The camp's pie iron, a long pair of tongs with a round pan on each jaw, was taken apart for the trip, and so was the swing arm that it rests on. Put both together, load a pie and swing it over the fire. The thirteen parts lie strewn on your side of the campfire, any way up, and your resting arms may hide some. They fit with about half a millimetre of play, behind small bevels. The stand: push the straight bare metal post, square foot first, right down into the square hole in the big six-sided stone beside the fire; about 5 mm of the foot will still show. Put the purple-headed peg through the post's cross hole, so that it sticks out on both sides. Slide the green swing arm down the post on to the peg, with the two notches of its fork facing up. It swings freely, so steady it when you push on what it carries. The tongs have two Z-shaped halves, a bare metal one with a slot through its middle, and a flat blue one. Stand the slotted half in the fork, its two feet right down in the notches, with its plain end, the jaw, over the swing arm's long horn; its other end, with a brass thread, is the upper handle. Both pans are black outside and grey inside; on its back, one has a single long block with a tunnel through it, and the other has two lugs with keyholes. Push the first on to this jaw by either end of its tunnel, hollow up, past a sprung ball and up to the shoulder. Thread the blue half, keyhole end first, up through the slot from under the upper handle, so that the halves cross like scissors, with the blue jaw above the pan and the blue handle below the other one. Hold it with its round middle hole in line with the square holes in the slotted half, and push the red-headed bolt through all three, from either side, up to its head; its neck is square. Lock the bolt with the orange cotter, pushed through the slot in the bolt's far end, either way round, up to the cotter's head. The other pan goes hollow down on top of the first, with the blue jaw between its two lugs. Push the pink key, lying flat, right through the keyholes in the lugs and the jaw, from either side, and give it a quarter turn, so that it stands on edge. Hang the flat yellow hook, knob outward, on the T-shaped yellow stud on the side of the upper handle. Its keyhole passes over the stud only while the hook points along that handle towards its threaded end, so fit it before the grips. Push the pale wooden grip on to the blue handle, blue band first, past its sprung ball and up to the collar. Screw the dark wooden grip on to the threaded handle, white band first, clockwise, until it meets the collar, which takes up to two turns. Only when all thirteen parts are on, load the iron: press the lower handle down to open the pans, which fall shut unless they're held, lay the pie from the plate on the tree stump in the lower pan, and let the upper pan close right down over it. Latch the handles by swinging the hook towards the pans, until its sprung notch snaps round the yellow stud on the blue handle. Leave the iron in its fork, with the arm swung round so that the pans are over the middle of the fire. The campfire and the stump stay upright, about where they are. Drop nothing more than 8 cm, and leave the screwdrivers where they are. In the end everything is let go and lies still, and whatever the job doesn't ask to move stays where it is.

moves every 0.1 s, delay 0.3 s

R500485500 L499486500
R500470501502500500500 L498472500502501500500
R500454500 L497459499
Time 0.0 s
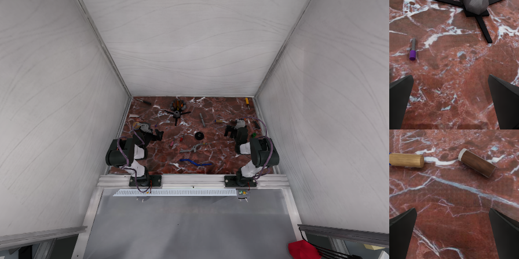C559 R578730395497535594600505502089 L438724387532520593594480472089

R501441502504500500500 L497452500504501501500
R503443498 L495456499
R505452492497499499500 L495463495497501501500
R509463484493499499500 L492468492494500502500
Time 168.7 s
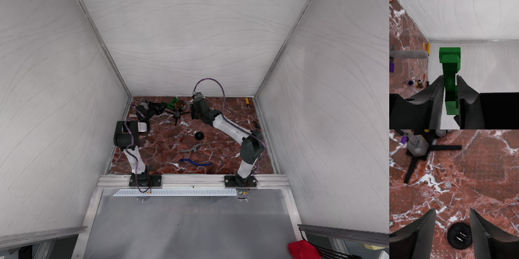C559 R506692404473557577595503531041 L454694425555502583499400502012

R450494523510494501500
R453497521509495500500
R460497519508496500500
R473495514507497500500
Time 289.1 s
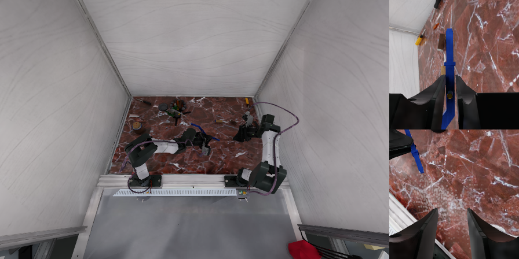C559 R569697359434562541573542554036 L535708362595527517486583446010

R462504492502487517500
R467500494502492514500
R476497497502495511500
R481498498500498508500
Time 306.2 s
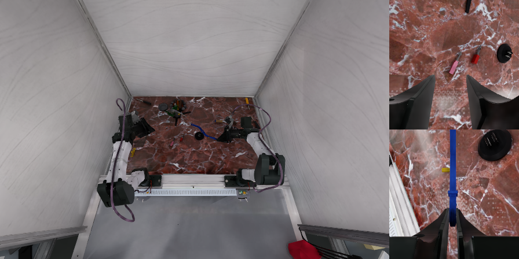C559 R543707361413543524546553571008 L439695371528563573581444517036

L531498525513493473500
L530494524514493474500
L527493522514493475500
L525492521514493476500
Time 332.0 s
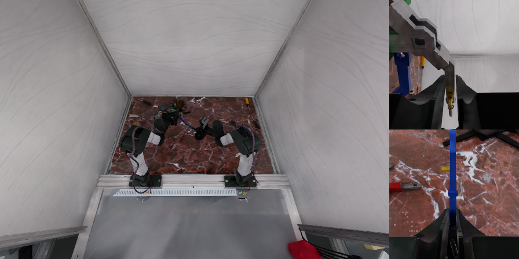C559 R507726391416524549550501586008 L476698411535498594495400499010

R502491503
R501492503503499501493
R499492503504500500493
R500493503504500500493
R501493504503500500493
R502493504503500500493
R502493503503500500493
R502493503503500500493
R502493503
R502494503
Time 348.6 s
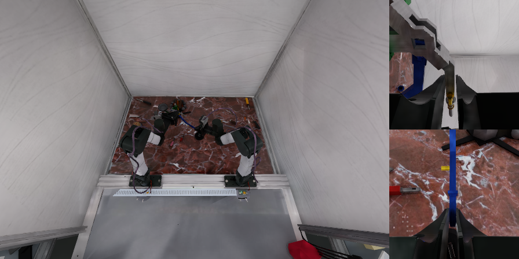C559 R506723392416524549550498587008 L476698411535497594495400499010

R503496503502498499493
R502500502
R502504502500498499493
R502505502
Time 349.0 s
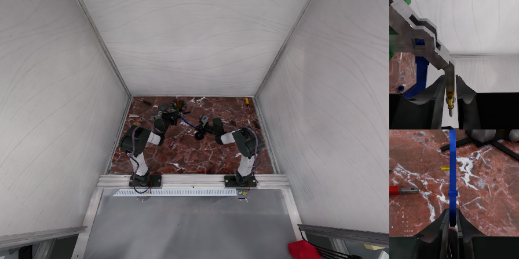C559 R507722393416525549549496587008 L476698411535497594495400499010

R500505502500499499493
R497505503500500498493
R495505503499500499493
R493504502497500500493
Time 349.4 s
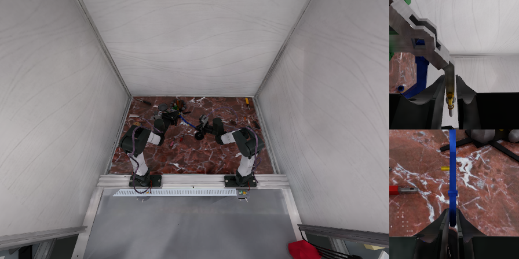C559 R507722393416525548549496587008 L476698411535497594495400499010

R493504504
R492504504497501500493
R494505503
R496507502
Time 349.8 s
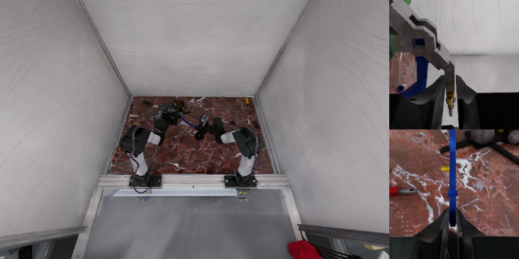C559 R507721393416525548549496587008 L476698411535497594495400499010

R498508501
R499510501
R499510500
R499510501
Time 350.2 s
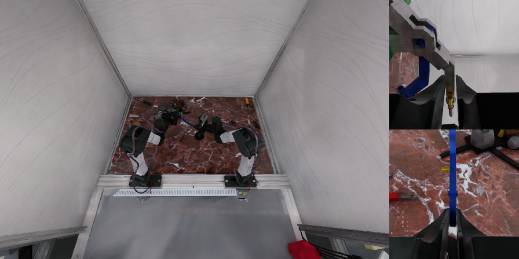C559 R505720394416524548549496587008 L476698411535497594495400499010

R500509500
R501509500
R502509499
R502508499
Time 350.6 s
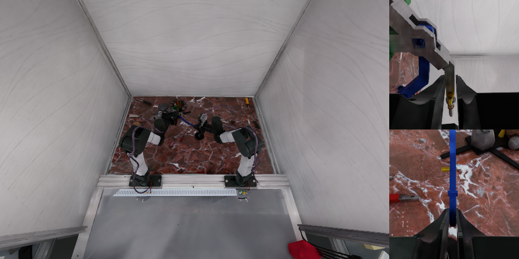C559 R504720394416524548549496587008 L476698411535497594495400499010

R503507499
R503506499
R503505499
R503505499
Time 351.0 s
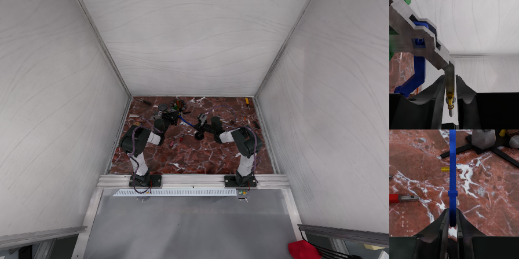C559 R504721394416524548549497587008 L476698411535497594495400499010

R502505499
R502505499
R502504498
R502504499
R501504498
R501504498
R501503498
R502503499
R501502499
R501502499
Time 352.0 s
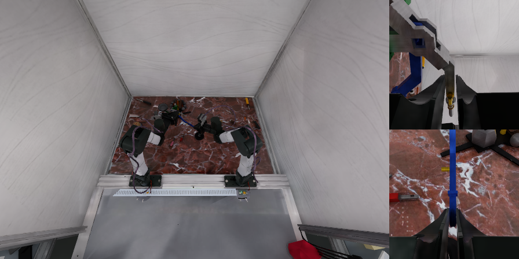C559 R504722394416525548549497587008 L476698411535497594495400499010

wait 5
R508499494502499500493
R515499490503498500493
R514497490504498500493
R513486493506496503493
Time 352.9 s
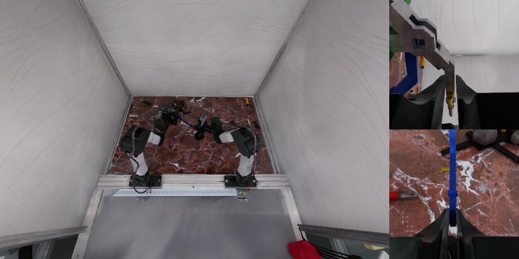C559 R504722394416526548549498587008 L476698411535497594495400499010

R508475497509495505493
R506471498510495505493
R501472498510495506493
R495474497510494506493
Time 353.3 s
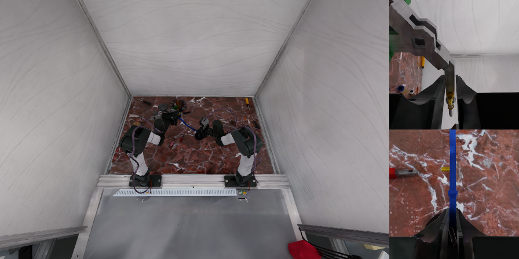C559 R511730390419533549552501585008 L476698411535497594495400499010

R494477497509494507493
R495480497507494507493
R495480498507494507493
R493478500508494507493
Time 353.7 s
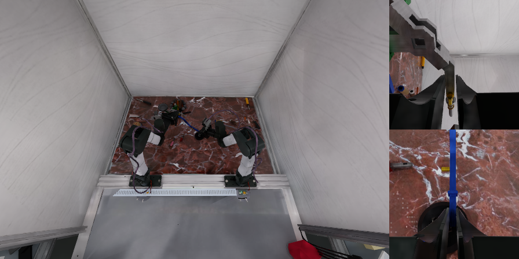C559 R514730389420533551554501584008 L476698411535497594495400499010

R491475500509493507493
R490476500509493507493
R490479498508493506493
R491481497506493506493
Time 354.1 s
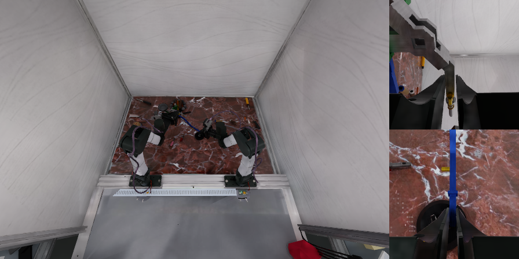C559 R515730390421530553555500583008 L476698411535497594495400499010

R491483497505493505493
R491483497505493505493
R491483497505493505493
R492484497505493504493
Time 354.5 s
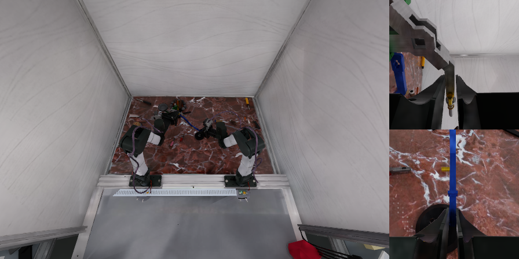C559 R515728390420528553555498583008 L476698411535497594495400499010

R493487497504494503493
R495491498503495502493
R497493499502497502493
R498494501
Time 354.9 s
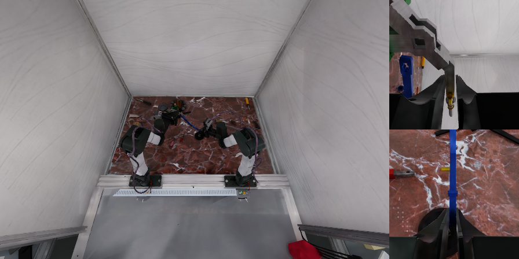C559 R514726390418525552553498585008 L476698411535497594495400499010

R499496502
R500497502
R500497502
R500498502
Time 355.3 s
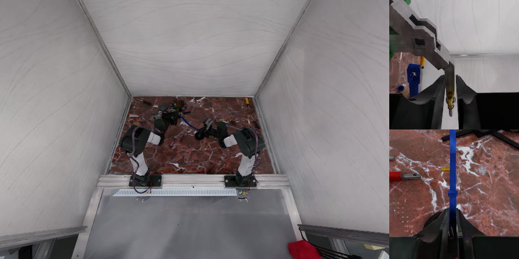C559 R513725389415522549549498587008 L476698411535497594495400499010

R500498502
R500498502
R500498502
R500498502
R500498502
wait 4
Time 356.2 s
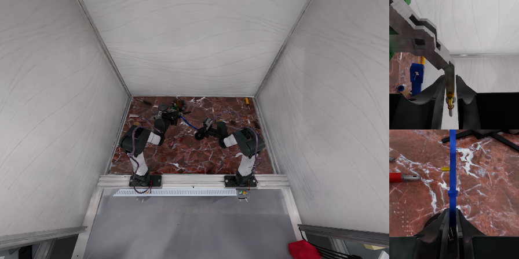C559 R512724389415522549549497587008 L476698411535497594495400499010

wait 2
R498501501
R495502502
R492502503
R491504502499501499493
R493508500
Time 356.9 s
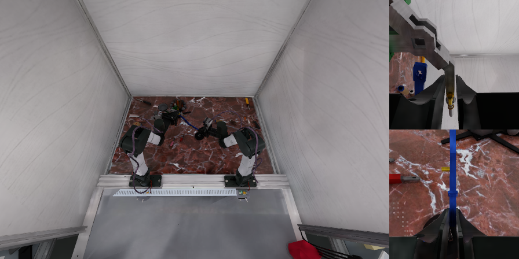C559 R512724390416521549550497587008 L476698411535497594495400499010

R494511497497500498493
R495511496497499499493
R496511496497499499493
R496511495497499499493
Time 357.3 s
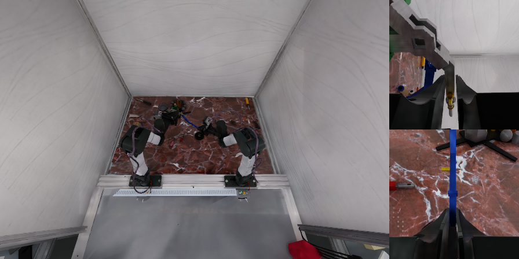C559 R512722392417520551552495586008 L476698411535497594495400499010

R496510495497499499493
R496510496497499499493
R497510496497499499493
R499508498
R500504499
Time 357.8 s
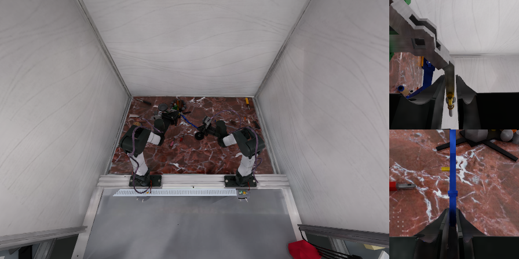C559 R511722392417520551552495586008 L476698411535497594495400499010

hold
hold
hold
R498499499
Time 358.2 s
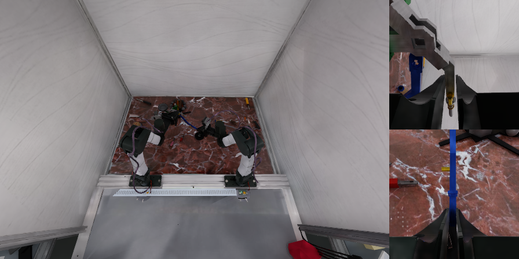C559 R511724391416522550551497586008 L476698411535497594495400499010

R496499499500499500493
R496499499
R497499500
hold
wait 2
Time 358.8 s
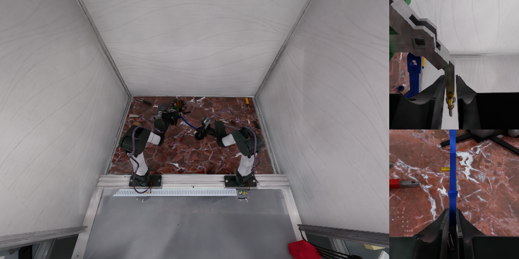C559 R510724391416522550550497586008 L476698411535497594495400499010

R497500501
R494500503500499500493
R494500503
R494501504
R495501504500499500493
R495502504
R496499503
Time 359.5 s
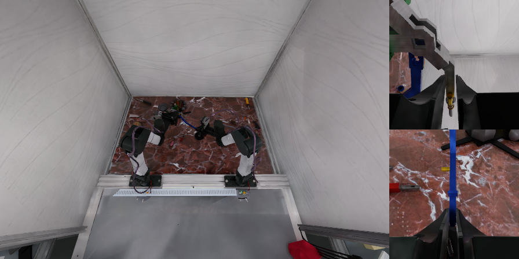C559 R508724392416522549550497587008 L476698411535497594495400499010

R497496502501500501493
R497493502
R496490502
R496488503502501501493
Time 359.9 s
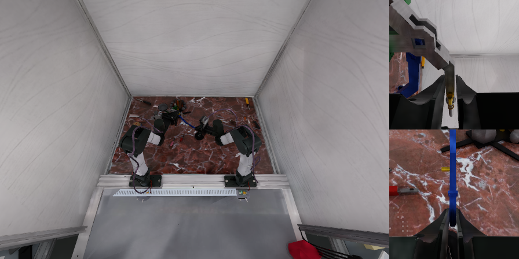C559 R507724393415521549549497587008 L476698411535497594495400499010

R497489503
R496489502
R495489503
R495488503
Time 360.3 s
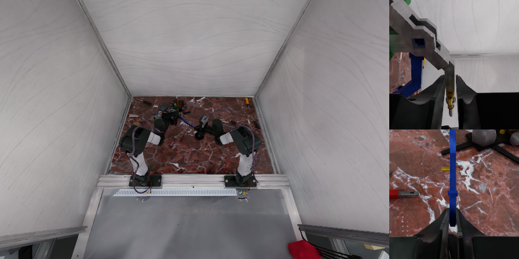C559 R505723393415521549549497587008 L476698411535497594495400499010

R496489502
R498494501501501500493
R499498500
R500501500500500500493
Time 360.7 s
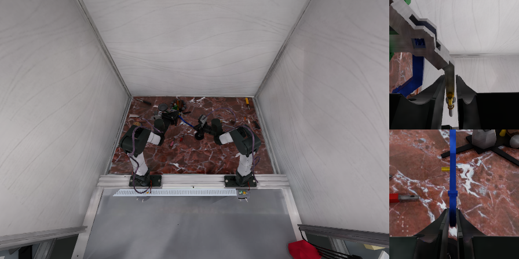C559 R504722394415521549550497587008 L476698411535497594495400499010

hold
hold
hold
hold
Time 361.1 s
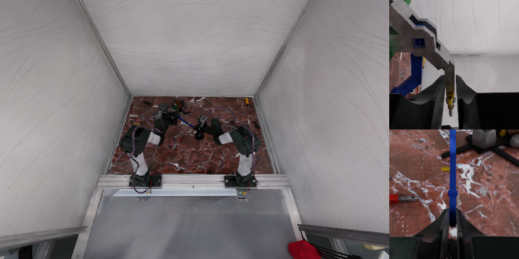C559 R504723394416522549550497587008 L476698411535497594495400499010

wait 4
R498498503501500501493
R496497505503500503493
R494496506504500504493
R493494506505500505493
R492493507505501506493
R491493508505501506493
R490494508505501506493
R491493506504501505493
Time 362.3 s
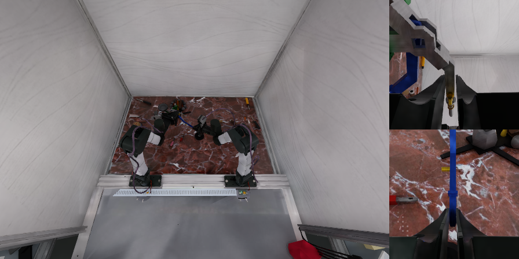C559 R503724395415520549550497587008 L476698411535497594495400499010

R491492506504501505493
R491492506504501504493
R491493507504501504493
R491494507503501504493
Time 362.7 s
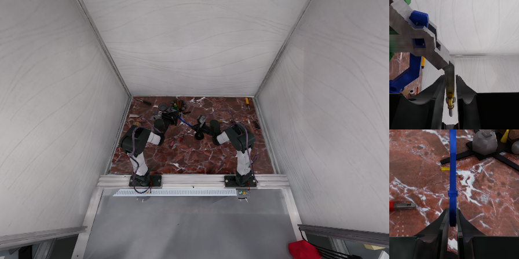C559 R501725396414515549549497587008 L476698411535497594495400499010

R491494506503501504493
R491493506503502503493
R492495505502502502493
R492497505501502501493
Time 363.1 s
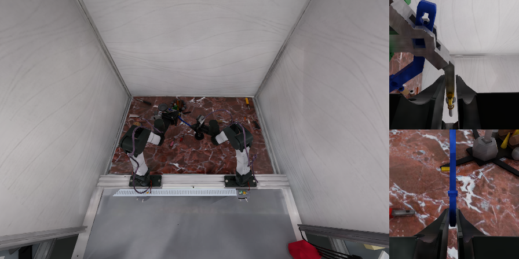C559 R498725398414512549549497587008 L476698411535497594495400499010

R492500505500502500493
R492501505
R492500505
R494501504499501500493
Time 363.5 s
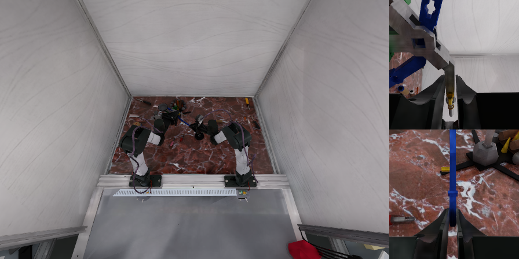C559 R496724399414510549549497587008 L476698411535497594495400499010

R493501504
R493502504
R494502503499502500493
R494501503
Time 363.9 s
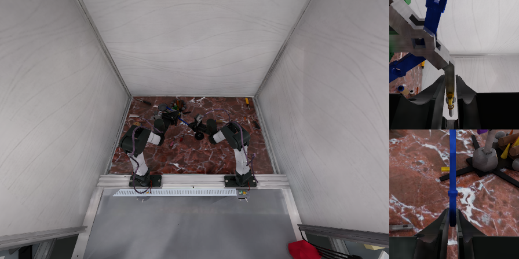C559 R494723400413509549549497587008 L476698411535497594495400499010

R494501503
R494499504
R493497504499501501493
R494498504
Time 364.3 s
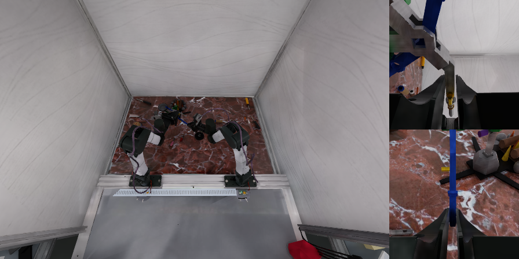C559 R492723401413509549549497587008 L476698411535497594495400499010

R495499503
R495498503
R494497503499502500493
R495498503
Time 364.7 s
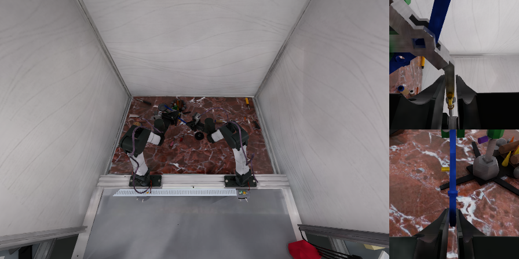C559 R490722402413507549549497587008 L476698411535497594495400499010

R495497503
R495496503
R495497503
R496495503500502500493
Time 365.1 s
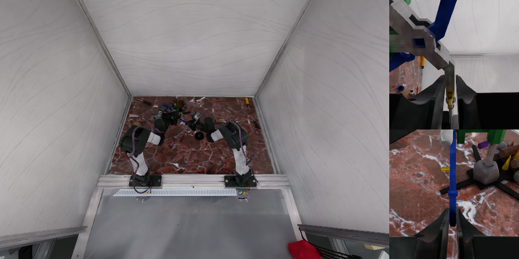C559 R489721403413507549549497587008 L476698411535497594495400499010

R497493502
R497491502501502501493
R497489502
R496486503
